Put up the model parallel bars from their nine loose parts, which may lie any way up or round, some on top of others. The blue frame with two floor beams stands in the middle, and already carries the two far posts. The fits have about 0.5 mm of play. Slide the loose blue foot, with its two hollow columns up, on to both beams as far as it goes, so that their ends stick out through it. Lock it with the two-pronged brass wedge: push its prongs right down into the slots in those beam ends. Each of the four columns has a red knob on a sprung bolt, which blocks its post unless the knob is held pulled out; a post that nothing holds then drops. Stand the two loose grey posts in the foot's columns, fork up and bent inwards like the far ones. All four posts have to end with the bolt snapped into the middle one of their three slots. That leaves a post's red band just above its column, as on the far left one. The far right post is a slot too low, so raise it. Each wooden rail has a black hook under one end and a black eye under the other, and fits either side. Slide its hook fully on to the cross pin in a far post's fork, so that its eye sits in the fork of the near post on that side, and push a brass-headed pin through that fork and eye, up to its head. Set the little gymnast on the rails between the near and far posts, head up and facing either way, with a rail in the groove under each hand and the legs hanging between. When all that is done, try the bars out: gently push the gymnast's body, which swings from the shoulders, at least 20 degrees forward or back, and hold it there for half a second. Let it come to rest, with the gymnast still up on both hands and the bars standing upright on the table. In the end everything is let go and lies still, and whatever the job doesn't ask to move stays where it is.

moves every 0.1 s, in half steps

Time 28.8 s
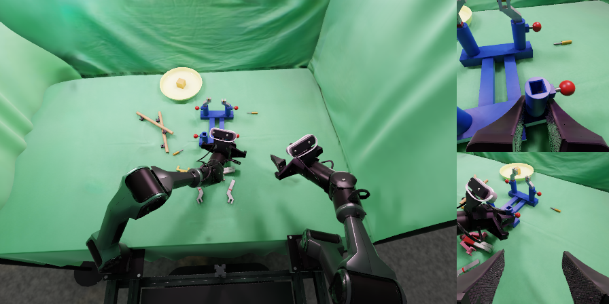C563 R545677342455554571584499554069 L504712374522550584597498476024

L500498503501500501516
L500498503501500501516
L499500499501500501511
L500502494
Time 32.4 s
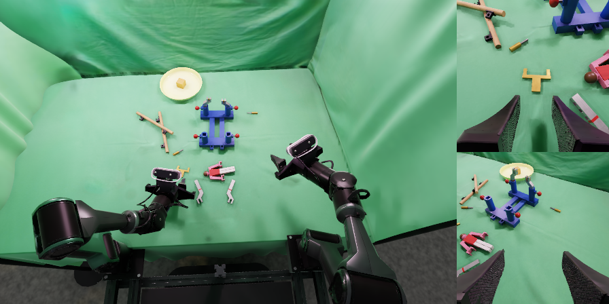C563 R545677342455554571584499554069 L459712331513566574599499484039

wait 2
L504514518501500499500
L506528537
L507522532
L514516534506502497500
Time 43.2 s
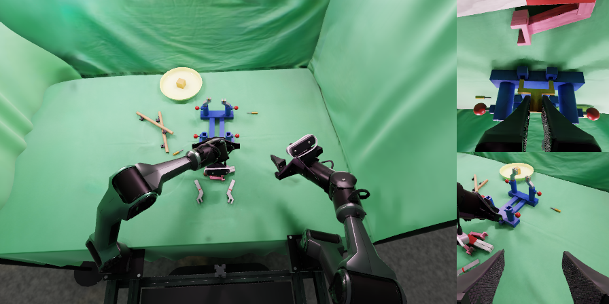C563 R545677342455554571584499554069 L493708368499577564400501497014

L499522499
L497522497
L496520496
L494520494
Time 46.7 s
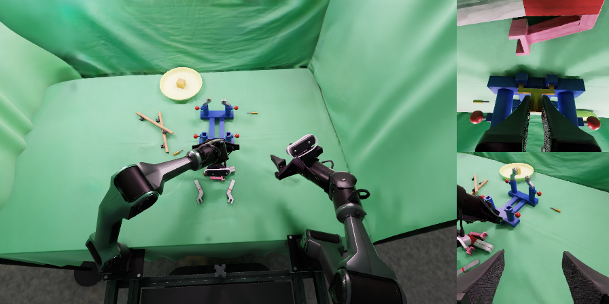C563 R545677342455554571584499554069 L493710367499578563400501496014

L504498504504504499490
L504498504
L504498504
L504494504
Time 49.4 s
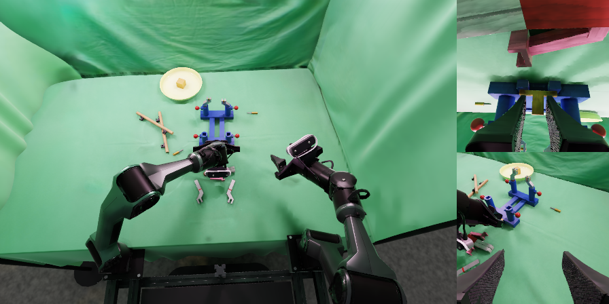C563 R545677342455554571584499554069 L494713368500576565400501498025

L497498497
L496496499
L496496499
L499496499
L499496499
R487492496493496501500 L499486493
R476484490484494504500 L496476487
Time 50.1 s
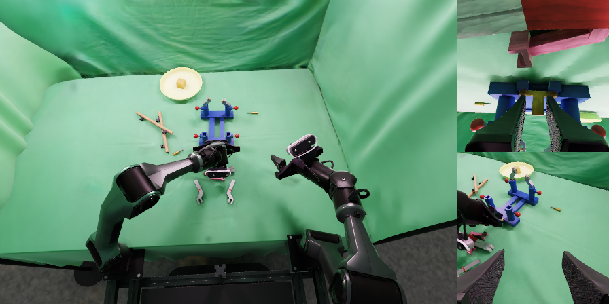C563 R545677342455555570584501554069 L493712368500576565400502498025

R453500476466490506471 L494462475
R435520461448486505471 L497456460
R430542451438488498485 L490448468501490490500
R437554447433492491500 L481442479506480477500
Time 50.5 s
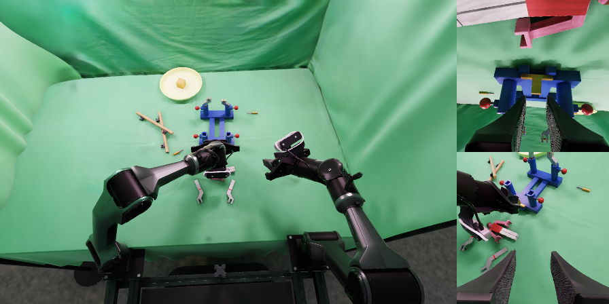C563 R536679337449569552580515558041 L493706365500575566400502498025

R445560448439500482500 L456440507510460453540
R450560451446504475500 L438438532512446433540
R453556459459508468500 L425442550514440421530
R455552466469510463500 L424446554515440414511
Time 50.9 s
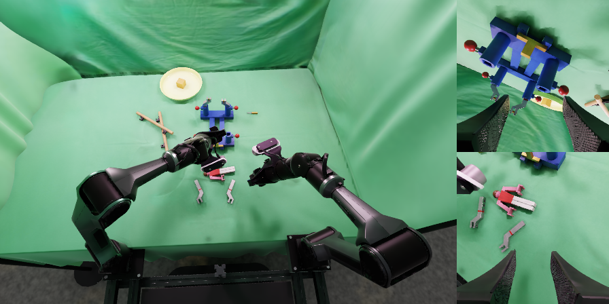C563 R527691327459588524582525551041 L483696368503570571410533472067

R450546473483510463500 L424452546512444411500
R446540478493512465500 L427456537508446409500
R435534481505512469500 L428460525502450407500
R424528484515512476500 L429462515499452404500
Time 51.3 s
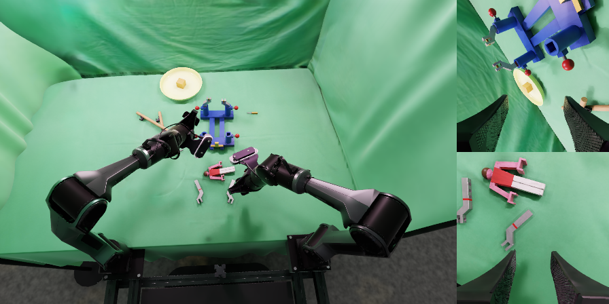C563 R517700321483597518589508545041 L468688375512562578456574448069

R407522481525510486500 L434466502495456402500
R392518478531508494500 L436470491491458401500
R377514468535504507500 L442476476484462400500
R367512456535500515500 L446478466480462398500
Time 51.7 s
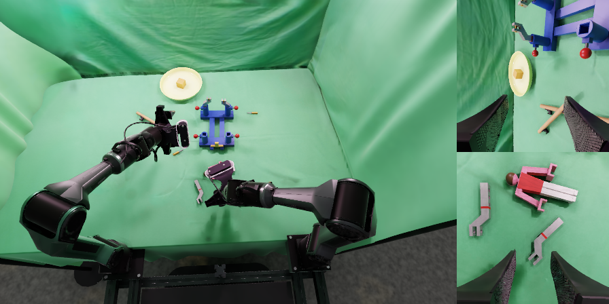C563 R503704317490595531591495542041 L456685375521557579505580441069

R378510453530496521500 L454482452472464397500
R394510454521496524500 L461486442468468401500
R422512468513496518500 L470492431464474403500
R443514481509496514500 L474496424458474403500
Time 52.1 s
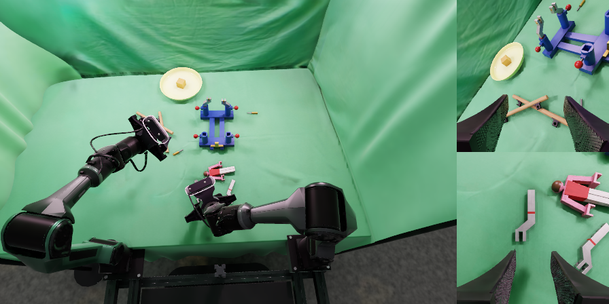C563 R486707309481588543590498543041 L447683366535554576557552437069

R465508490504496510500 L484496428461478414500
R477500494501496507500 L491496435463482427500
R484496496501496504500 L498496451471488446500
R487494496 L501496462479492459500
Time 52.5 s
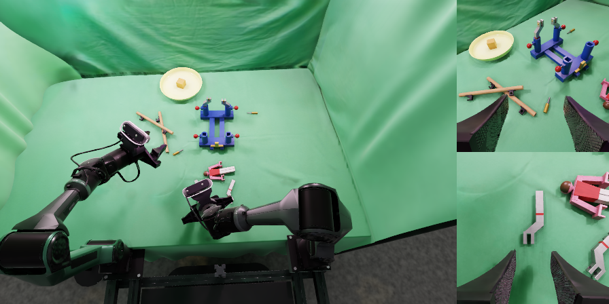C563 R483709309478587544590500543041 L444684355549552570579507439069

R489494497 L503496477487496476500
R489494497 L504496487494498486500
R491496497 L504496493499500493500
R494498497 L504496496
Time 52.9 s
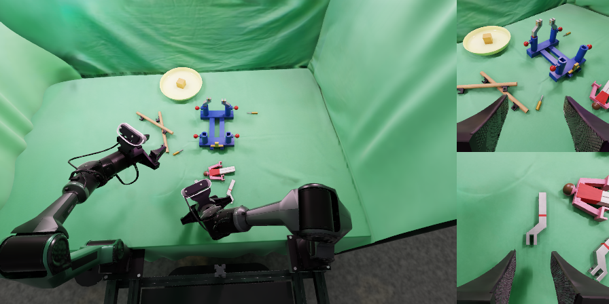C563 R482708308477587545590500544041 L444684353551552569580500440069

R496498499 L503494497
L503494497
L503496497
hold
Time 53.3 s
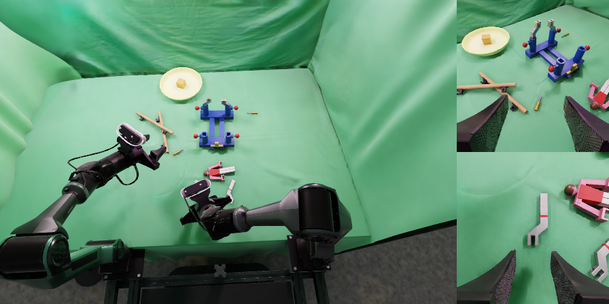C563 R482708308477586545589501545041 L445683352552551568580499440069

hold
hold
hold
hold
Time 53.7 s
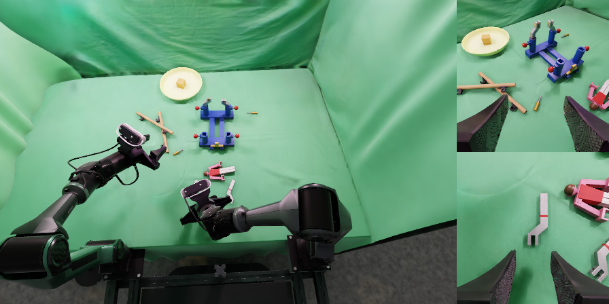C563 R482708308477586545589501545041 L445683352552551569580499440069

hold
hold
R494522511
R489540523
R490536521
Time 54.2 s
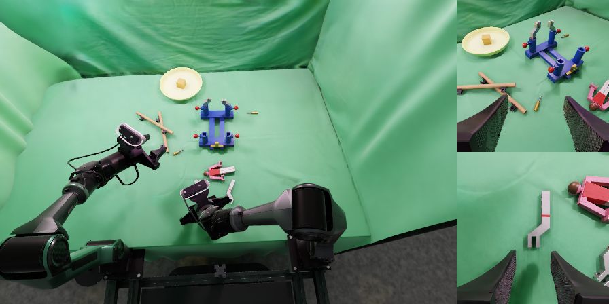C563 R481712309477587544589500546041 L445683352552551569580498440069

R490532524
R490530524
R494522520
R497516517
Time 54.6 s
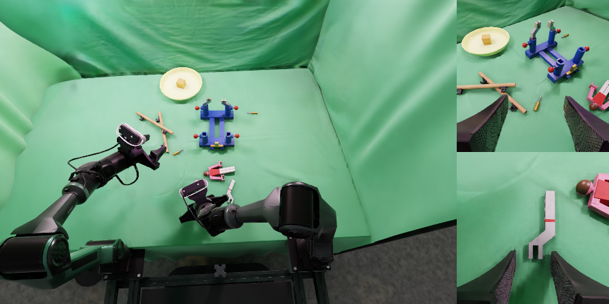C563 R479717312477587544589500546041 L445683352552551569580498440069

R499512513
R500506511
R500502508
R501500507
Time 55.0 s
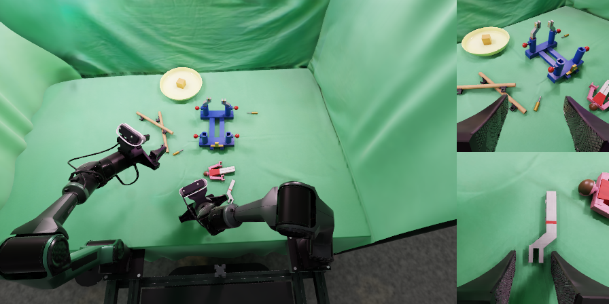C563 R479718312476587544589501546041 L445683352552551569580498440069

R501500507
R501500507500502500467
R501500507500502500467
R503500506500502500481
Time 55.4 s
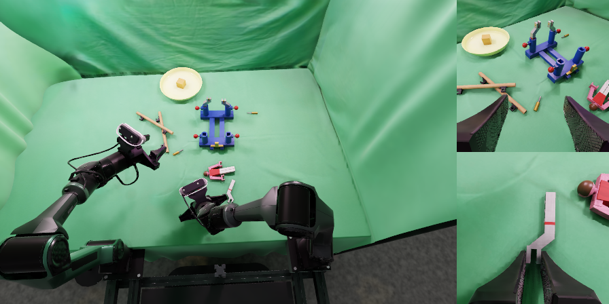C563 R479718313476587544589501546017 L445683352552551569580498440069

R503500503500502500492
R501500501500502500492
R501500501500500500492
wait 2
R501478499
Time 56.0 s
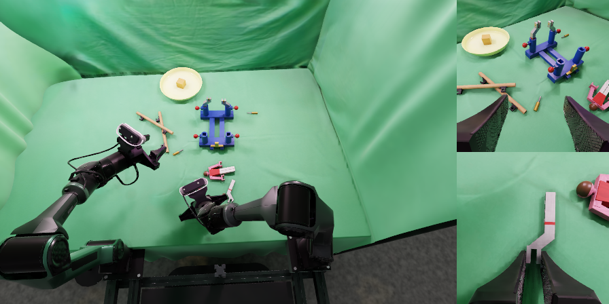C563 R479718313477587544589501545017 L445683352552551569580498440069

R501454499
R501458499
R500470500
R503486500
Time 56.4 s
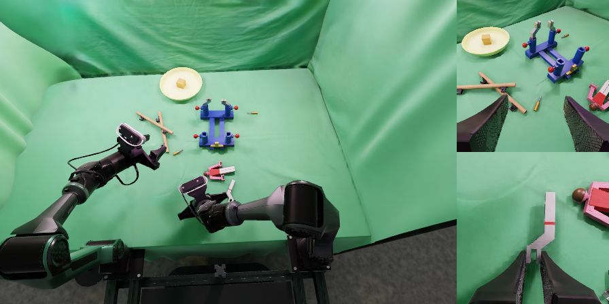C563 R479714313477587544589501545017 L445683352552551569580498440069

R503490500
R501490499
R501490499
R501492499
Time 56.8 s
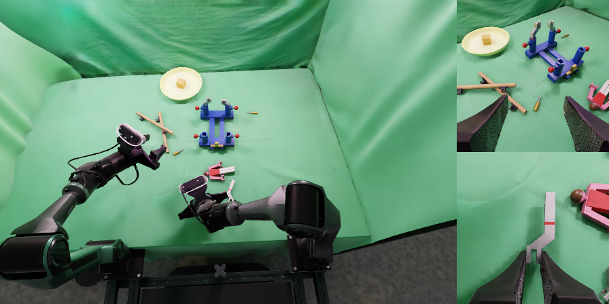C563 R479713313477587544589501545017 L445683352552551569580498440069

R500494500
hold
hold
hold
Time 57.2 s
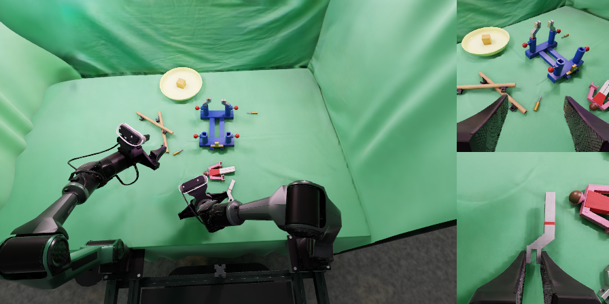C563 R479713313477587544589501545017 L445683352552551569580498440069

hold
R497494511508486491490 L487482521509490503500
R495490525515472484490 L476464541517480506500
R492478545527450470490 L448436567526460511461
R489472562534436460490 L430414582530446515461
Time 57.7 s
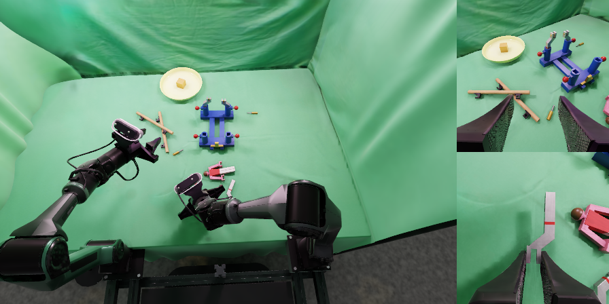C563 R477710317476585548579488560017 L440677359540545580587506452046

R491466572541428450490 L421418571520440517475
R492466574542428446490 L420434553504440516494
R498468574542428443490 L444470523482454510500
R499470575542430440490 L470494502466468506500
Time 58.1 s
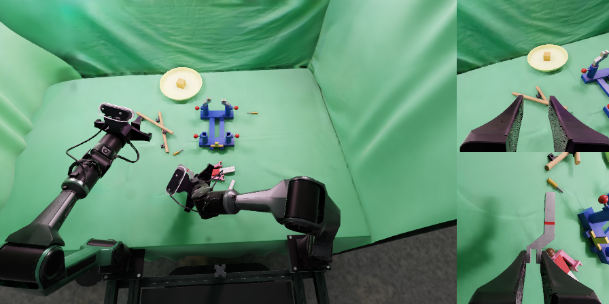C563 R476703328478579557542455579017 L428668368510546588597515481031

R502468575541432436490 L508516483455488500500
R502482552528454455490 L525516480463504497500
R505480552527456453490 L554526471458516492500
R506476559529452447490 L580526467455534489500
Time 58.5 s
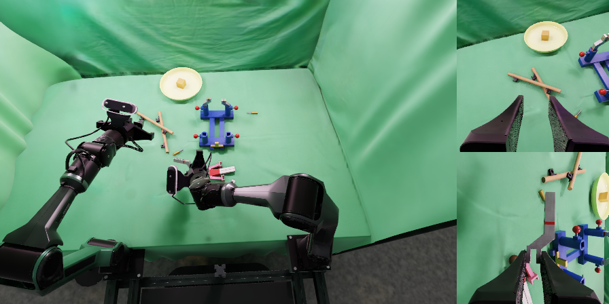C563 R475698337480574564502435576017 L431671364511565575597508479031

R509468571535444436490 L603524461450550488500
R512464576536442429490 L614516470457566483500
R513462575535444425490 L614508478466574480500
R516462575533446423490 L574524516480578483500
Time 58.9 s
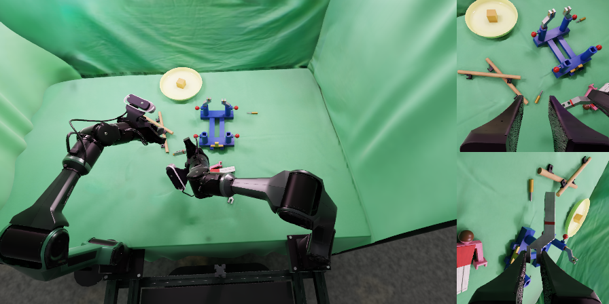C563 R476692348484568571460429558017 L447673359536577553587494451031

R520462573533448421490 L531540554490576487500
R523462573531450418490 L502572578503574483500
R525462572531452415490 L491594586510574479500
R527464572528456412490 L530604558513570470500
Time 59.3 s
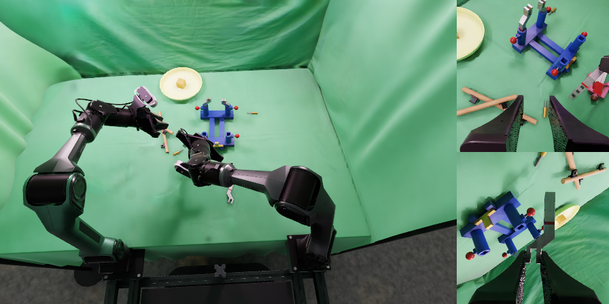C563 R480683360491559580415453524017 L449686373562572530556485419031

R530464572526458411490 L572606529511564463500
R529472562521466422490 L598580495504550467500
R526480554517472432490 L600556478500538475500
R520494539512480450490 L583532473497524483500
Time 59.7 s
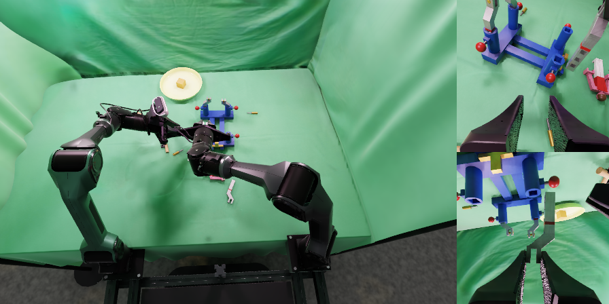C563 R484678369497553585401487504017 L459700375577562515534480408031

R516506530510486462490 L563518476497516489500
R510510518506492477490 L538510481497510492500
R506510511503496486490 L521508487497508494500
R504510507501500493490 L513506490496506496500
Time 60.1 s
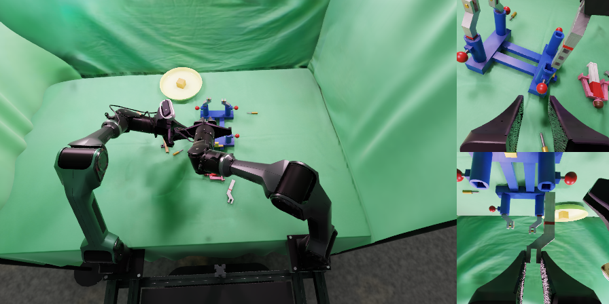C563 R485678372498550587400501497017 L466702373580558512529480406031

R504510507 L510506490494506497500
R504508507 L510504490497506497500
R503508506 L510502490497506497500
R503506506 L510500490
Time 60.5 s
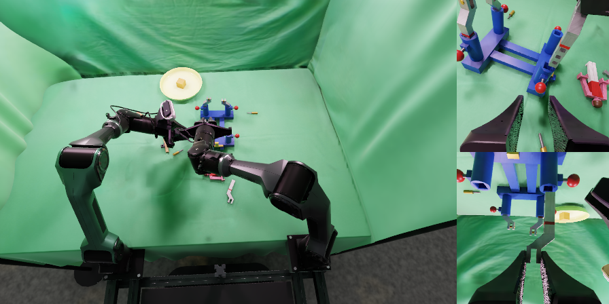C563 R485679372499550587400503497017 L467703372581558510527478406031

R503504503 L507498493
L503498497
hold
hold
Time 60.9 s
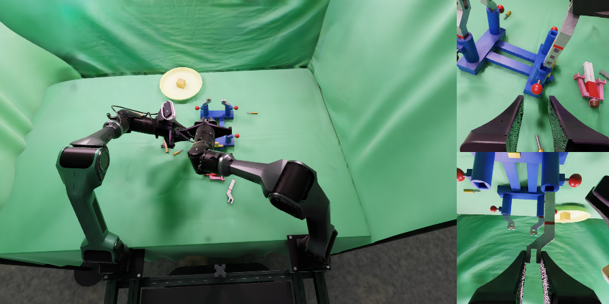C563 R485679372500550587400504498017 L467703371581558508526477406031

hold
R499504499 L514510503
R499506499 L524518504
R496506499500502500490 L530520504
R496506499 L524520507
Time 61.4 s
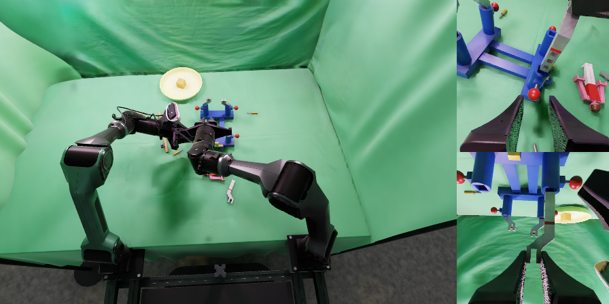C563 R486680373501550587400504499017 L471705371582557507524476406031

R496502499 L517516508
R494498497 L513512510
R493496496 L509508508
R494496497 L503504508
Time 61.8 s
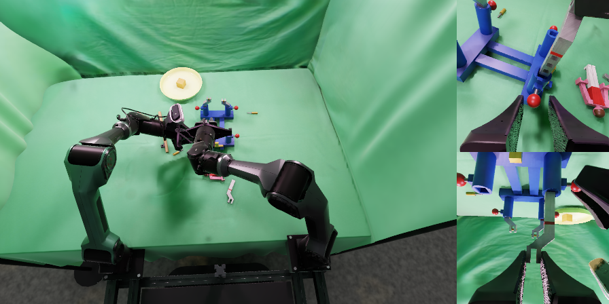C563 R486680373501550587400504499017 L474707371582557507524476406031

R494496497 L500502508501496501477
R494496497 L499502507501496501477
R496496499 L499502507501496501490
R497496500 L497502506501498501493
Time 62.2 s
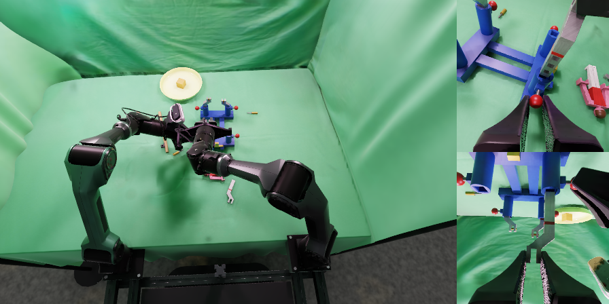C563 R486680373501550587400504499017 L474707371582557507525476406016

R499498499 L499502504501498501492
L499502504501498501492
L493502504
L487500504
L482498504
L480498503
L482498502
L482498502
L483498503
L483498503
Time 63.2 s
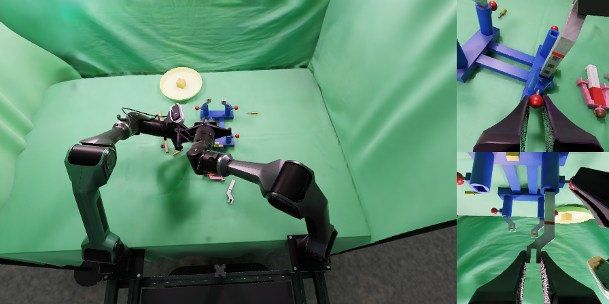C563 R485680373501550587400504499017 L474707371582557507525477406016

L483498503
L484498502
L490498501
L493498501
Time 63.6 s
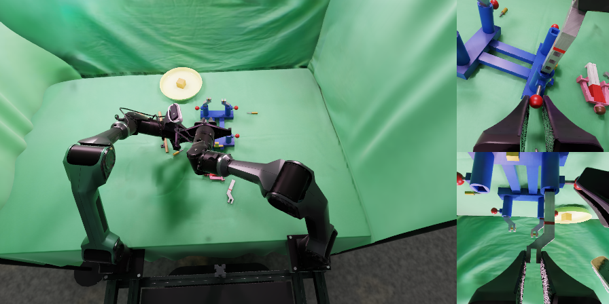C563 R485680373501550587400504499017 L472707371582557507525477406016

L496498501
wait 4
R499506499
R500510497
R499516496
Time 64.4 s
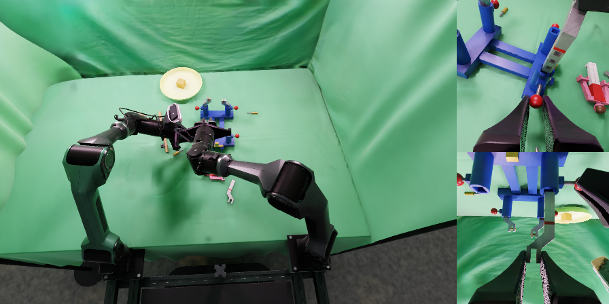C563 R485680372501549587400503499017 L472707371582557507525477406016

R500520497
R500522497
R499520499
R499516499
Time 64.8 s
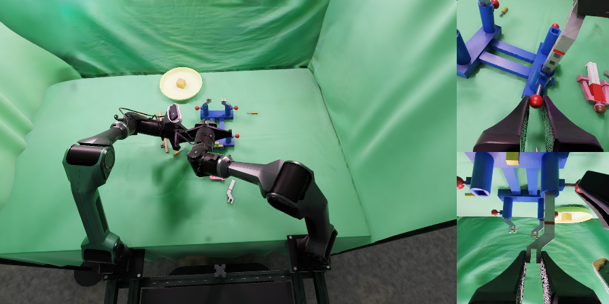C563 R485681372501549587400503500016 L472707371581558507525477406016

R499516499
R499516499
R499516499
R499516499
R499514499
R499512499
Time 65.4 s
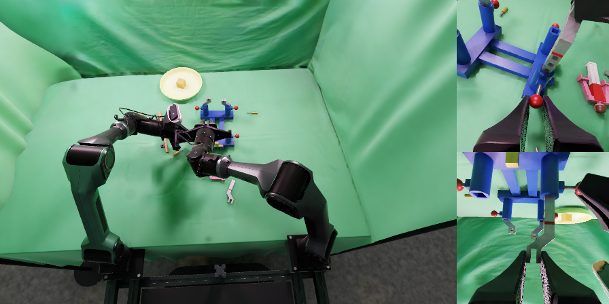C563 R485682372501549587400503500016 L472707371581558507525477406016

R499508499
R500506500
R500504500
R500504500
R501504499
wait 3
R501510501
R503518503
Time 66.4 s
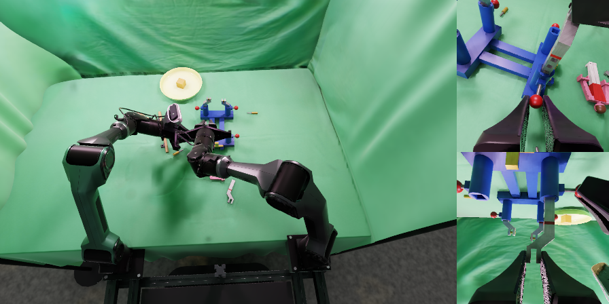C563 R485683372501549587400503499016 L472707371581558507525477406016

R503522503
R501516501
R501514501
R503514503501502501490
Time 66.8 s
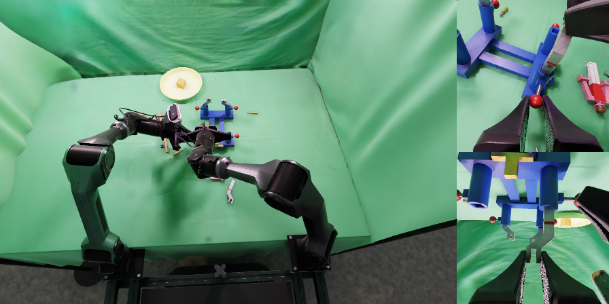C563 R485685372500549587400503499016 L472707371581558507525477406016

R501518504
R501518504
R501510504
R503502503
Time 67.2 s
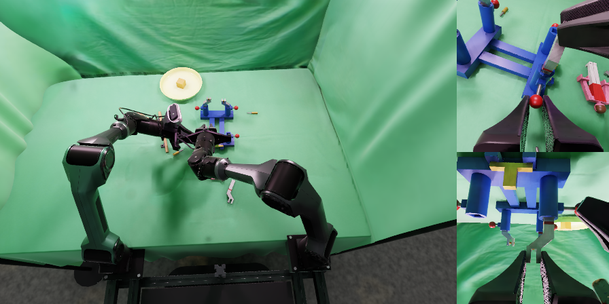C563 R485689372501550587400503499016 L472707371581558507525477406016

R503498503
R503496503
R503496503
R503496503
R503496503
R501496504
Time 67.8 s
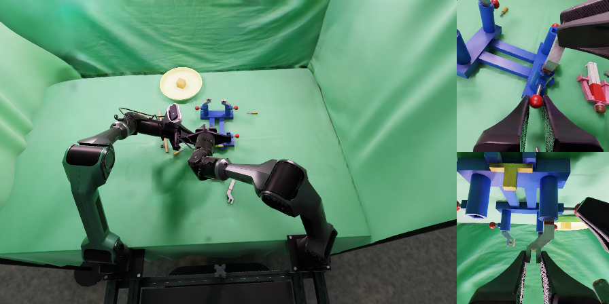C563 R485689372500550587400503499016 L472707371581558507525477406016

R501496501
R501496501
R501496501
R500498503
hold
L504502501
L507504501
L507504501500500500515
L507504501500500500515
L507504501500500500510
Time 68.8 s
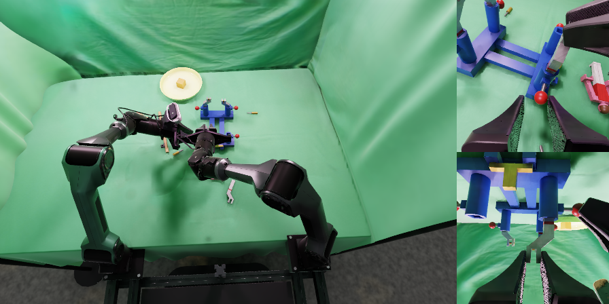C563 R485689372501549587400503499016 L471707373581558510527478406029

L514502491
L514502491
L510502493
L510502493
L508504491
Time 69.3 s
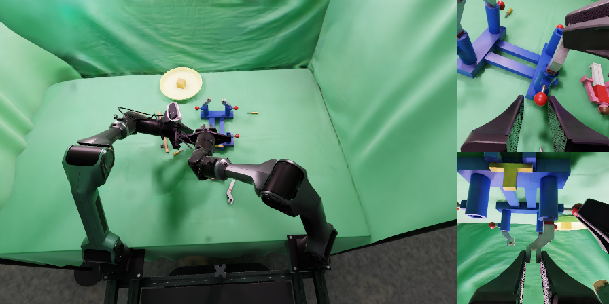C563 R485689372501549587400503499016 L471707373581558510527478406030

R500502500499500501490 L507504493
R499506499 L503504494
R499510501 L501504496
R499512501496500501490 L501502496
R499512501 L500502497
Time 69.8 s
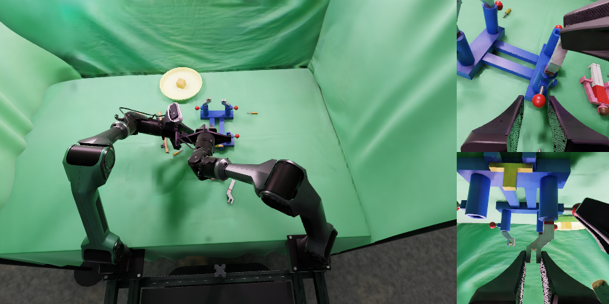C563 R485689372501549587400503499016 L472707372581558509526478406030

R499512501 L500502497
R499512501
R499510501
R499510501
R499512501
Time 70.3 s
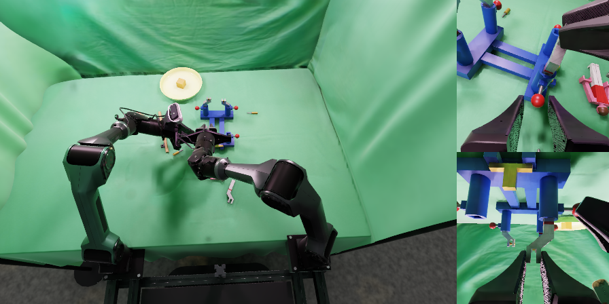C563 R485689372501550587400502500016 L472707372581558509526478406030

R499510501
R497510500
R499508499
R499504499
